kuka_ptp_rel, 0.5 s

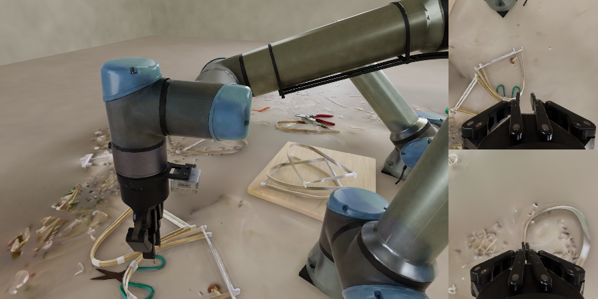R joints 104 -44 72 -121 -95 -55, 712 -15 19, 6 -6 -100, -93 36 -7, 2. L joints 126 -102 121 -111 -89 -3, 237 648 196, 2 4 -100, -65 76 2, 28. Camera -107 822 594, 60 -64 -48, -73 -68 0

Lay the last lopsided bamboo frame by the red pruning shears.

R: PTP_REL {A1 0.02, A2 -2.15, A3 -1.38, A4 3.52, A5 -0.02, A6 0.00}
R: GRIP(0.2)
L: GRIP(27.6)
